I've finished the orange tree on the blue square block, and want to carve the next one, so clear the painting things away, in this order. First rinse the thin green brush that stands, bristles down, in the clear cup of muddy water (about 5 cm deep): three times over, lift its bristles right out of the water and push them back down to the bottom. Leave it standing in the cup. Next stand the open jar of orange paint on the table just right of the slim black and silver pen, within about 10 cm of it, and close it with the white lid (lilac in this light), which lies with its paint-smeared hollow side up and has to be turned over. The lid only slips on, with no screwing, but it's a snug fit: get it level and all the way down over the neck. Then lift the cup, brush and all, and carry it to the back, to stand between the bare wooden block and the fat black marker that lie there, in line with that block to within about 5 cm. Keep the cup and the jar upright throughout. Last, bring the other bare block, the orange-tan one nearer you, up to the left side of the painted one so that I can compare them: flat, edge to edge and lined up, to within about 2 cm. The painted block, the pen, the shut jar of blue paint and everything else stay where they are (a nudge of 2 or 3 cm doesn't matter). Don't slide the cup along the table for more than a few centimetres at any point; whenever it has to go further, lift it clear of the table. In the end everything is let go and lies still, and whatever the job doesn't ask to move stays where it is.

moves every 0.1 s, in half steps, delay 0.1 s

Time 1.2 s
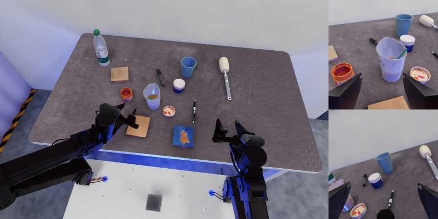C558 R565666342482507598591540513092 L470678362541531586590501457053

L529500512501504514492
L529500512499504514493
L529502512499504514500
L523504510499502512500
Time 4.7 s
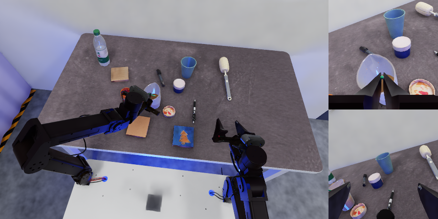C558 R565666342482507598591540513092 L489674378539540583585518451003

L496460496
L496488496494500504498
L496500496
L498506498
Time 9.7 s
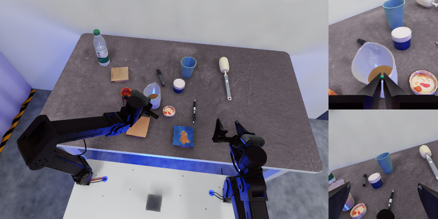C558 R565666342482507598591540513092 L488685378538542582585519451003

L500504500
L500504498
L500504498
L500504498
L500504498
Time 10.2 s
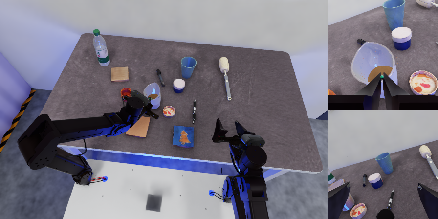C558 R565666342482507598591540513092 L488685378538542583585518451003

L500504498
hold
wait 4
L500502498500500500533
L500502498500500500533
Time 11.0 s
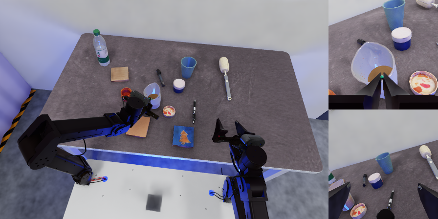C558 R565666342482507598591540513092 L488686378538541583585519451007

L500500500500500500522
L502492504
L500492504
L500494502
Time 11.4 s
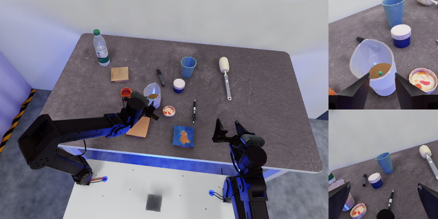C558 R565666342482507598591540513092 L488687378538542582585519451034

L500496502
L500496502
hold
L493486486
L486478469
L467482462496498500505
L451492466490496503505
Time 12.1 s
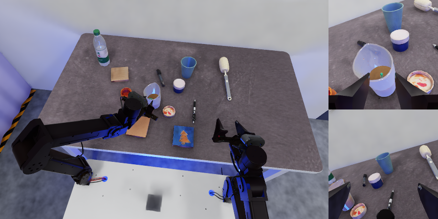C558 R565666342482507598591540513092 L487682375539540583585517451035

L441508486486492503510
L436522503482492503508
L435530511480492502512
L437526513480494500508
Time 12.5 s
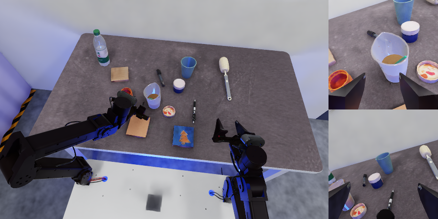C558 R565666342482507598591540513092 L477681373535546582587515454045

L439526515480494500512
L441526513480494500508
L443522514482496499512
L441520514482496499508
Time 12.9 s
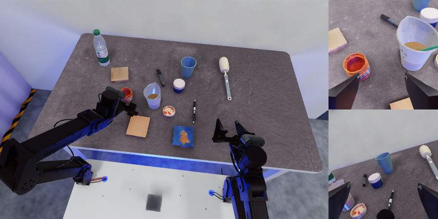C558 R565666342482507598591540513092 L462686377530556577591507459062

L443522516482496501512
L447526518482496501508
L458536525484496501510
L470542528486498499506
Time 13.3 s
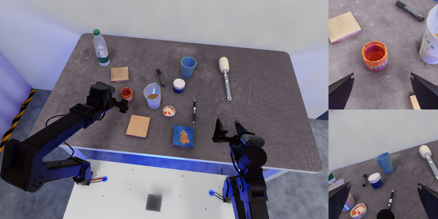C558 R565666342482507598591540513092 L451690382527564572593502464077

L485528519492500499500
L499522518
L508522521500502500500
L507526519
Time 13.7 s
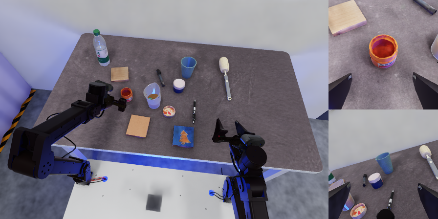C558 R565666342482507598591540513092 L448696386526568569594499465081

L505520516
L505510512
L505510508
L507512508
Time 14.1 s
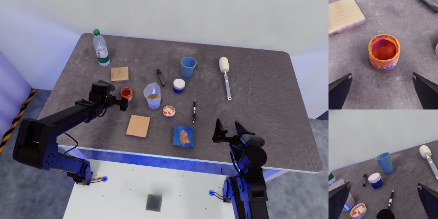C558 R565666342482507598591540513092 L449700388526568568594499465081

L507512508
L507514508
L507514508
L506510506
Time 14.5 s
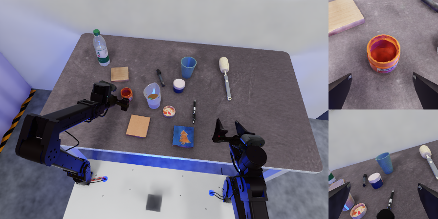C558 R565666342482507598591540513092 L450702390526568568593499464081

L504506502
hold
hold
hold
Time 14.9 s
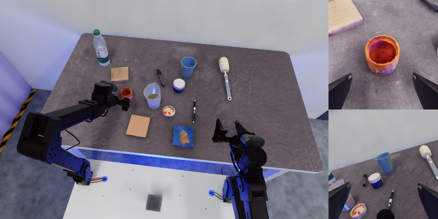C558 R565666342482507598591540513092 L451703390527568568593499464081

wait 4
L503512512
L508522523
L513528535
L515526543
L515528543
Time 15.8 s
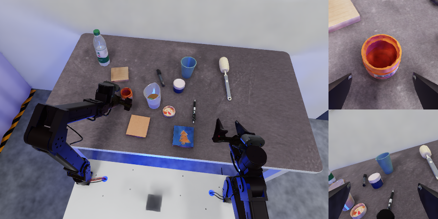C558 R565666342482507598591540513092 L452709395527569567593499464081

L513530543
L511526537
L510520531
L507508517500500500460
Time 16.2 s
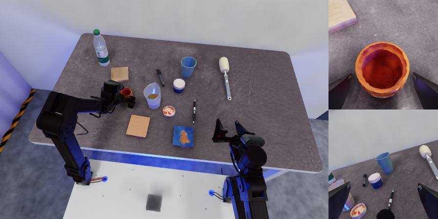C558 R565666342482507598591540513092 L455715402527569568593499464081

L503500508500500500460
L500498502500500500460
L500500502500500500460
L500500502500500500460
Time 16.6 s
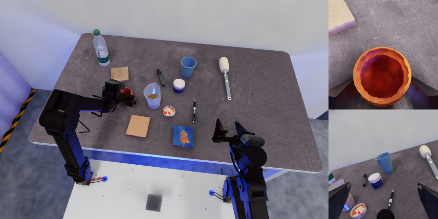C558 R565666342482507598591540513092 L455715403527569568593499464060

L500500502500500500460
L498486502
L500474500
L500456500
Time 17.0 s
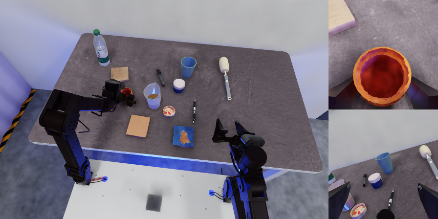C558 R565666342482507598591540513092 L455715403527569567593499464060

L500446502
L500454500
L500468498
L498486496
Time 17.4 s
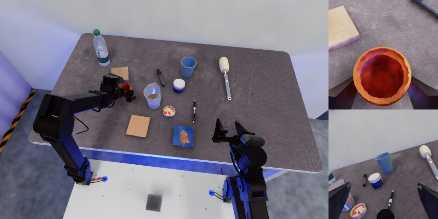C558 R565666342482507598591540513092 L456706404527568568593499464060

L500492500
L500496500
L500494502
L500494502
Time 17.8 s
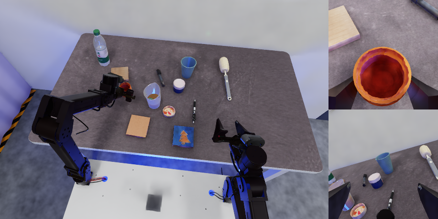C558 R565666342482507598591540513092 L455705403527569567593499464060

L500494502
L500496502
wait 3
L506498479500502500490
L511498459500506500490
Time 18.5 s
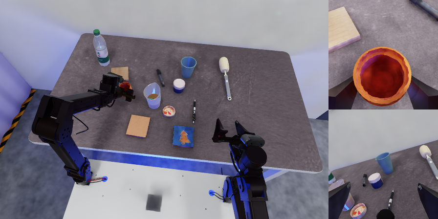C558 R565666342482507598591540513092 L456704403527569568593499464060

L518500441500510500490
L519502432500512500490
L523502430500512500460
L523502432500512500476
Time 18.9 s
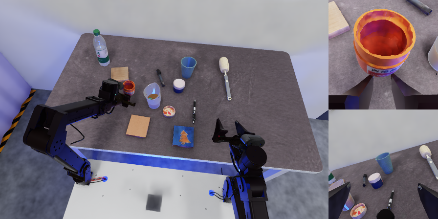C558 R565666342482507598591540513092 L458703392530568566591500459015

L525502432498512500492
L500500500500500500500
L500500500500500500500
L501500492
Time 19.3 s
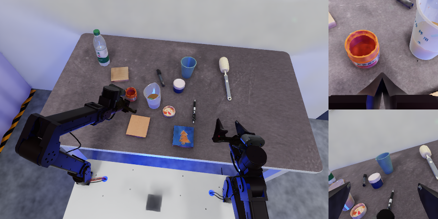C558 R565666342482507598591540513092 L461702385534567566589500455000

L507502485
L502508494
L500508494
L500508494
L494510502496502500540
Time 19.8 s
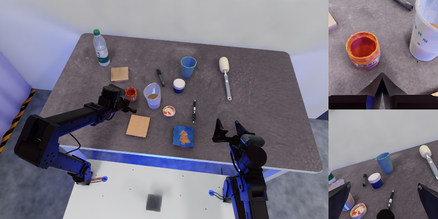C558 R565666342482507598591540513092 L461702384534567566589500454000

L491508513496502500540
L488506521498502500540
L488506521498502500540
L488506521498502500539
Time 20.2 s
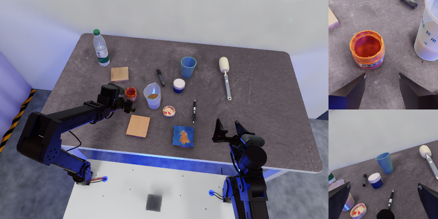C558 R565666342482507598591540513092 L459703387534568565589499454052

L490504521498502500523
L490510525498502502508
L490514529
L501526534
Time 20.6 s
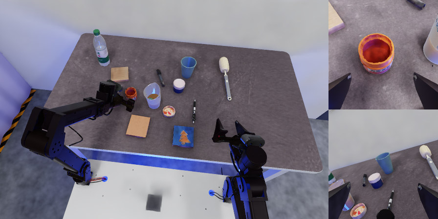C558 R565666342482507598591540513092 L457705392534569564589499454083

L513532539
L521538541
L523536542
L521534539
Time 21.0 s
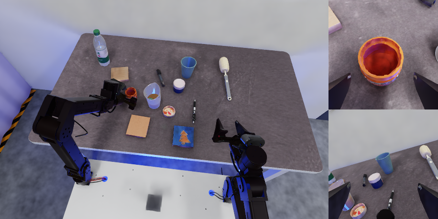C558 R565666342482507598591540513092 L459711398534570563589499454083

L517530535
L509518519500500500460
L505506508500500500460
L502500502500500500460
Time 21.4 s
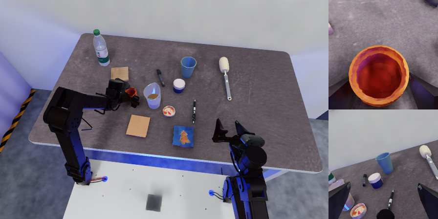C558 R565666342482507598591540513092 L462716403535570563588499453065

L500502502500500500460
L500502500500500500460
L500502502500500500460
L500488502
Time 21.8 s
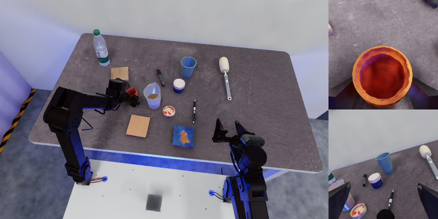C558 R565666342482507598591540513092 L462716404535570563588499453060

L500476500
L498458500
L500446502
L500454500
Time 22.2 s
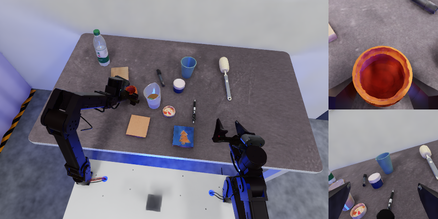C558 R565666342482507598591540513092 L462711404535569563588499453060

L498468498
L498486496
L498494498
hold
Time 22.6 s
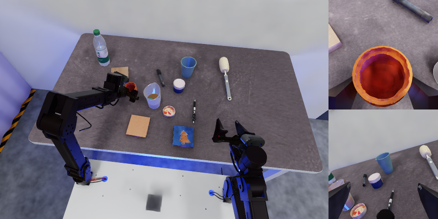C558 R565666342482507598591540513092 L462706404534570563588499453060

L500496502
L500496502
L498496500
hold
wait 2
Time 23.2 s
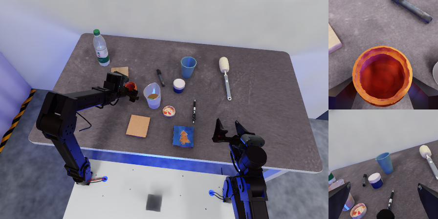C558 R565666342482507598591540513092 L462705404534570563588499453060

hold
L502500478
L505498456500502500490
L509496439500506500490
L509494433502506498490
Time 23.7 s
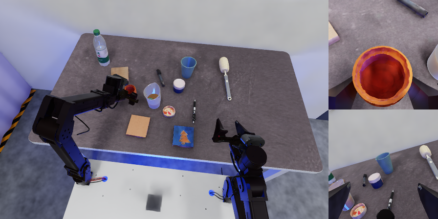C558 R565666342482507598591540513092 L462705398535570562588499452060

L511494429502506498490
L513494429502506500490
L517494431500506500490
L519496430500506500490
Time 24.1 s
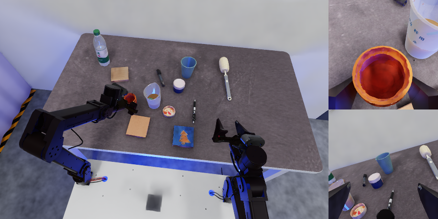C558 R565666342482507598591540513092 L464704384538569561585499448060

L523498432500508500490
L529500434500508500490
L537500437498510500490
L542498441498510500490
